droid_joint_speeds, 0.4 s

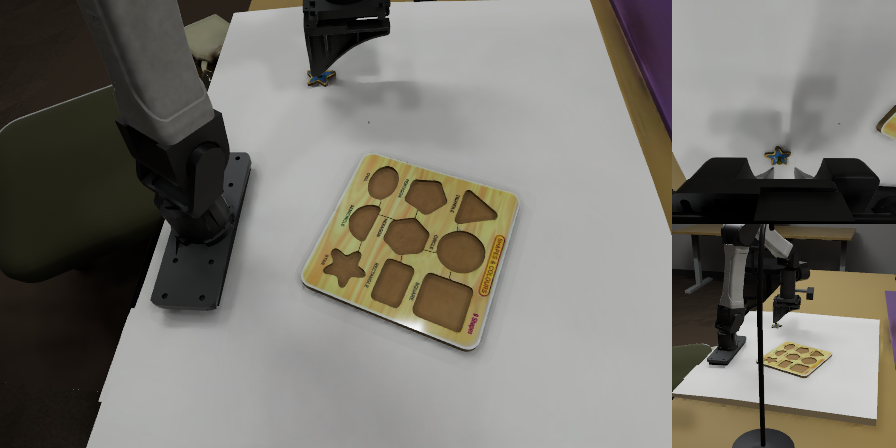R joints 59 100 63 -55 0 52, 102 242 35, -2 -4 -100, 12 -99 3, 30. Camera 203 -231 409, -12 50 -86, 99 8 -9

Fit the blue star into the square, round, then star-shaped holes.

[0.01, 0.04, -0.07, 0.13, 0.01, 0.01, 0.60]
